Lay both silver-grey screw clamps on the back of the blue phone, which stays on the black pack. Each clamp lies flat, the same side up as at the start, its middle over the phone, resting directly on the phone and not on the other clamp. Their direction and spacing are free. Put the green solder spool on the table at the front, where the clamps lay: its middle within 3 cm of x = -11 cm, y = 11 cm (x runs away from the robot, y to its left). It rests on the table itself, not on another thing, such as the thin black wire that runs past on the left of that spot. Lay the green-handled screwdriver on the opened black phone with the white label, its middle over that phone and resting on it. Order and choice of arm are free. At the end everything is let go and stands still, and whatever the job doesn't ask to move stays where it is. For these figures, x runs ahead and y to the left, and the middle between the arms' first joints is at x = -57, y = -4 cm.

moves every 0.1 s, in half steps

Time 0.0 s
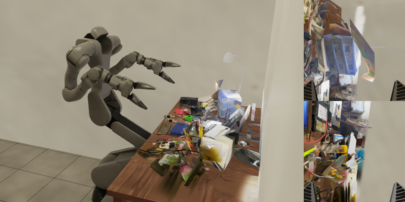C520 R502642632592536482536407494119e380648704 L546632746588536469532407484119e396646791

R503502500498498501460 L500504497505508496500
R503506500497496503460 L499508493511514491500
R506508500494492502460e464514444 L497516484517524486492e500470601
R510510502493490504460e452516427 L496522480520530483493e506464614
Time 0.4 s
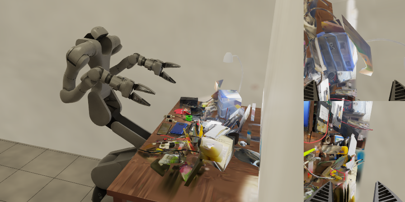C520 R503643632592537485537407498054e377650698 L546632745587531462521406473112e396643803

R508520501491490508470 L494530478524532485492
R510520499489488509493 L492528478524532485496
R513516499488486508500e483512422 L493524480522532483493
R514514501487484506500e476508418 L493524480520532483495
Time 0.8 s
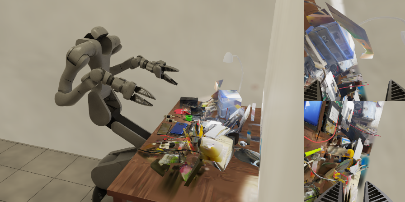C520 R505647632591541490542410508033e373653684 L546636742581527448502410456102e400637819

R511518498488486508500 L493524480520532483492
R513518499488486508500 L493524480522532483495
R514516501488484508500e489498427 L494524484524530482493
R513516499488486508500e483492422 L495522486521530482495
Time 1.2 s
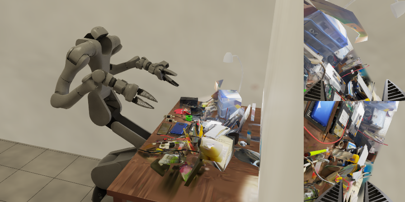C520 R507651631589546496546413519033e371653671 L545640739572525435479419445091e408633829

R513516497488486508500 L495522486521530482493
R513516499490486506500 L497522487522530483495
R513516499487486506500 L495522488522530483493
R513514499488486508500e491480428 L495522488523530480495
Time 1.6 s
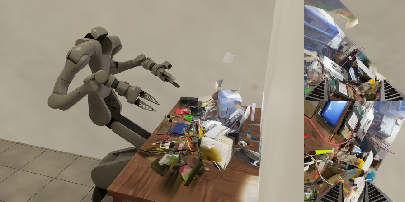C520 R509654631587550501548417530033e371652659 L544644736560527425457432441081e419629836

R513514499488486508500e487474421 L495520488521530482493
R512518495488486508500 L496518490521530482495
R510520499488486508500 L496520490521530482493
R513516499488486508500 L494522490521530482495
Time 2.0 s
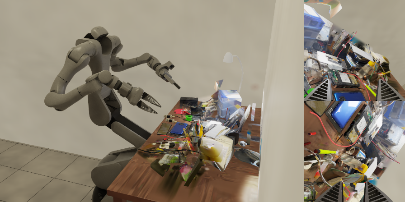C520 R510657629584554504549422540033e370648648 L543648734549531418438446443072e429625841

R513516502490484506500e503472439 L495520491521530482493
R513516499488484508500e500468436 L498516491521528482495
R510520499487486509500 L498516491521528479492
R511518501488486508500 L498516491521530479495
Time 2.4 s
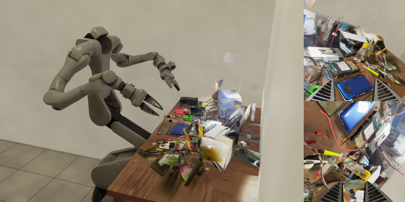C520 R513661629580560508548429552033e372643636 L541653732534539414419466453059e442615845

R511516501490484506500 L498516491520530480493
R514514501488484508500e513468448 L499514493520528480495
R514516501488486508500e513464448 L499514493521528479493
R513514497488486508500 L499514493521530479495
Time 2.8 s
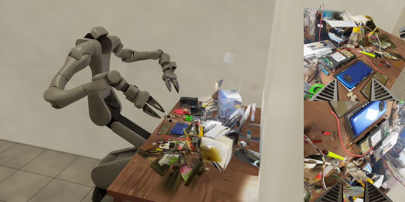C520 R515665629575565511546436562033e375638627 L539657730521548415407484468049e453606847

R511514498490486506500 L498514494520530480494
R513514499487484506500 L500514494520530477500
R513516499487484506500 L500514494520530477500
R514512495487486506500 L499512496518530479500
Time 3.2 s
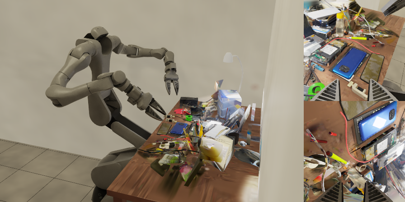C520 R517669628570570514542443571033e380633620 L537661729510557419401500488044e463597845

R513512494488486508500 L500510494518530479500e542478484
R514510495488486508500 L500510494520530477500e539488484
R514510495488486505500 L506500492519528476500
R514510495488486505500 L503500492517530477500
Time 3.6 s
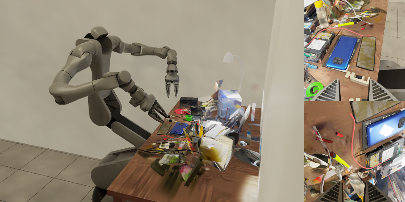C520 R520672628565574515538451579033e386628615 L535666728502568426401514510044e472593842

R513512494487486506500 L502504493517532477500e538494483
R516508491487486506500 L508498493519530476500e535506483
R516508491487486506500 L502496485516530478500
R518504490487486503500 L504498486516530476500
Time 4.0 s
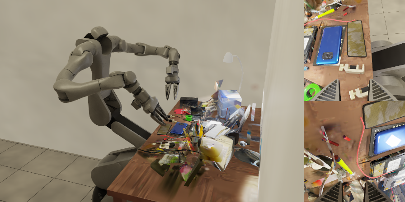C520 R522676628559579516532459586033e393624611 L534670728497578437409524534044e479592838

R518504490487486503500 L505498488516530476500
R518508493487486506500 L498502489516532478500
R521504490487488506500 L499502487516532478500
R522500489487488503500 L497504487516532478500
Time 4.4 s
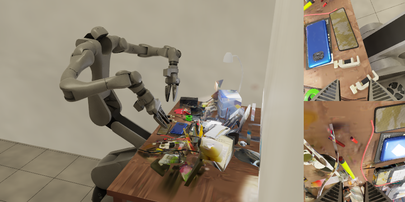C520 R524680627553584514525468591033e401623609 L533674727496586449423530557044e486593833

R520502493487486503500 L497504487517532480500e536486477
R517506495488486505500 L495506488517532480500e538468477
R519504494488486505500 L509494492516530476500
R519506494488486505500 L508498493517530477500
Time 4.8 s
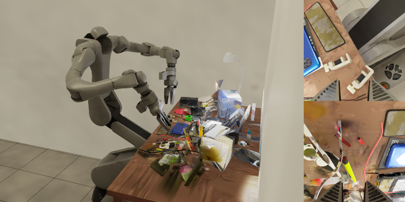C520 R526683626547587513517477596033e409623609 L529679726497593463442528576044e493590829

R520506496488486505500 L503500492516532478500
R519508497488486505500 L509492489514532477500
R514500498494492502500 L508490491508520485500
R511500498494492502500e519480491 L512486489507518486500
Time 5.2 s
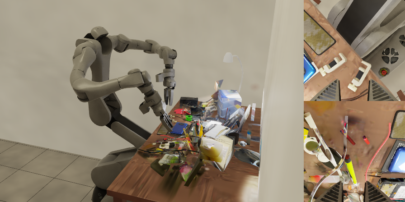C520 R529685626543590511510483598033e417623610 L529680726501596472460526588044e499584824

R509510498493490504500e521476490 L499506496512522487500
R515496487491494502500 L505496490511520485500
R512500492493492504500 L506492489508518485500
R510502499494492502500 L506496492508518485500
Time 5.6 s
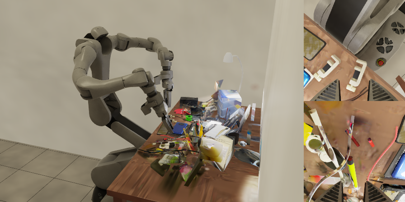C520 R530686625540591509506488599033e421620609 L528682726505598479473522594044e503580820

R508504501494492502500e516480494 L502500493509518489500
R507506499494492502500e515476490 L502498493508514491500
R518492487494496500500 L506496492506514489500
R513498494496496501500 L500500494508514491500
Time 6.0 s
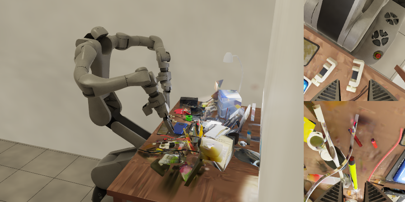C520 R532688625538592508501491600033e424617609 L527684725509598485486516598044e507576815

R507504499494494502500 L500500494508514491500
R506504500494494502500e515478492 L503498492506514489500
R507504499494494502500e512474489 L503500495506512492500
R519488489494496500500 L502500496506512492500
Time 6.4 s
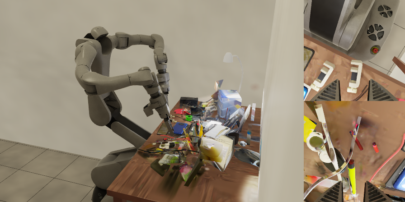C520 R532690625535594506496495600033e427615608 L526685725514599490495511599044e509573810

R515496492496496501500 L502502496506512492500
R507504499496494501500 L499502496506512492500
R506506500494494502500e512480495 L499502496508514491500e515472466
R503506500495494504500e512474492 L500502494508512491500e514470464
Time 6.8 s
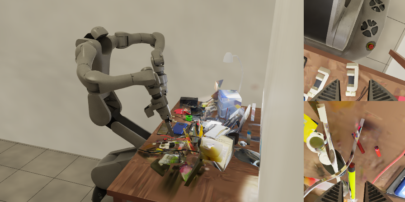C520 R532692625532595505492498600033e429613609 L525687726517598494505505600044e512570805

R518484490 L509492489502506493500
R512490492 L506494492
R505498496
R503498497
hold
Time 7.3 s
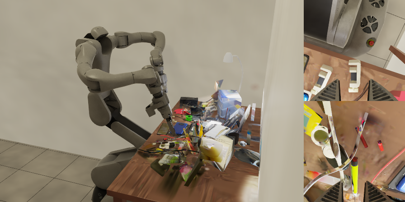C520 R534690624532595504492499600033e430611608 L526686725519598494506505600044e512568803

hold
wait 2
R500512503500500500492 L501512502500500500494
R498522504500500500492 L501524502500500500494
R495532510 L500530503
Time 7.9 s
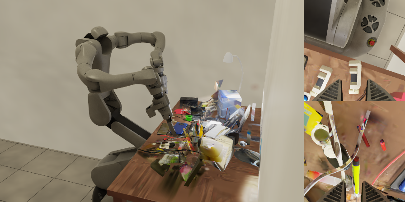C520 R535692624533594503492499600025e430612608 L526689725519598494507505600038e513568802

R495526510 L500522503e506478479
R498526510e496494495 L501522502e506470473
R501528507501502502500e496492495 L518512493
R514512498 L509522498
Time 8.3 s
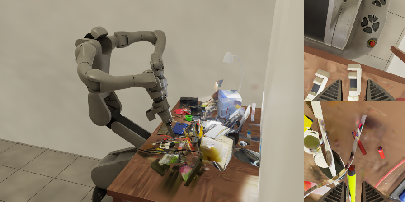C520 R534698626532595504492498600025e430612608 L526693725519598494507505600038e514566799

R507510499 L503518500
R505516503 L501520502e505480475
R505526503 L504526502e505478469
R502526506 L515510492
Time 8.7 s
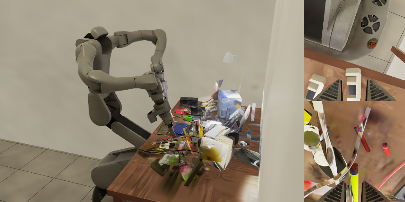C520 R537701625533594503493499600025e431613609 L527699725519598494507505600038e515565795

R501520507 L506510498
R501518504e500494497 L501514502
R498512504e499492496 L500510503e501490486
R507492496 L498504501e501486489
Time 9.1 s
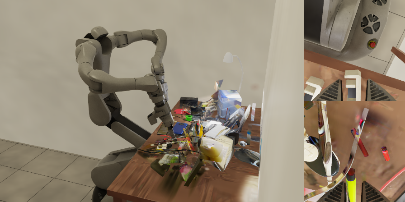C520 R537704626532595504493498600025e431613609 L527701725519598494507505600038e515564793

R503498497499500498475 L505496496500502500475
R502498499499500498475 L500498500500500500475
R500500500500500500494 L496500501500500500491
R497502500500500500494 L496500501500500500492
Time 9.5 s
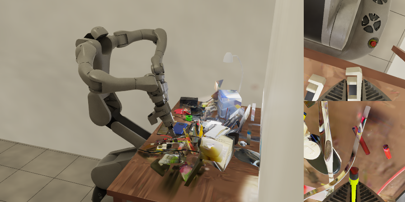C520 R537703625533594503493499600007e431613609 L528700725519598494507505600022e515563792

R498502501500500500494 L498500501500500500492
R497482503 L500484500
R497464500 L500466500
R490442498 L500446500
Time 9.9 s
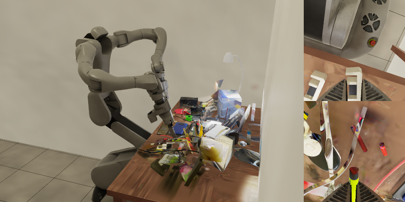C520 R536699626533594504493498600007e431611608 L528696725520598494507505600022e514561793

R486430496 L499436498e485442508
R490456495 L500458497e490456498
R499484496 L508480493
hold
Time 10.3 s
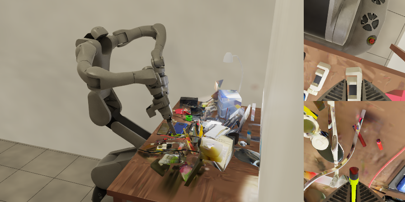C520 R535692625533594503493499600007e430608606 L528689725520598494507505600022e513554794

L496502498
L496502498
L496502498
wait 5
R508498509500494500494
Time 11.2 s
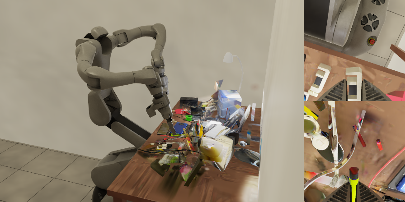C520 R535692626533594504492499600007e431608607 L528690725520598494507505600022e513554794

R516498518501486502494
R516498512500490500494
R516498512498490501494
R519500515498486501494e525480505
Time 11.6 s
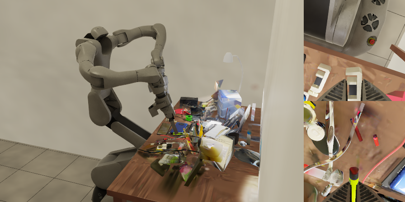C520 R538692628532595506485499599007e434608608 L528690725520598494507505600022e513554794

R521498521500484500494e527474503
R536484517500484497494
R525490513499490498494
R516496515498488501494
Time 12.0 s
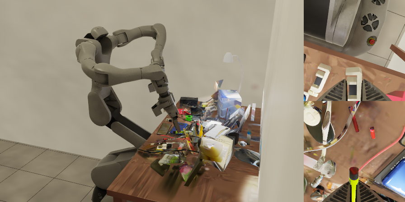C520 R543691633530595509474499596007e440604609 L528690725520598494507505600022e513554794

R517500517500484500494e522474504
R521498521500484500494e524468503
R539482517500484497494
R529486512500490497494
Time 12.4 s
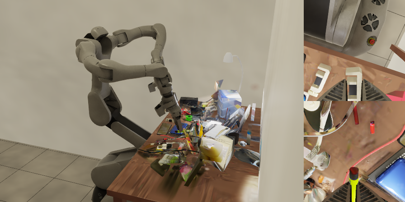C520 R546692637528595513463498593007e445600611 L528690725520598494507505600022e513554794

R520494514499490498494
R520500517499486498494e518476505
R525496523502484499494e522470507
R540482521500484494494
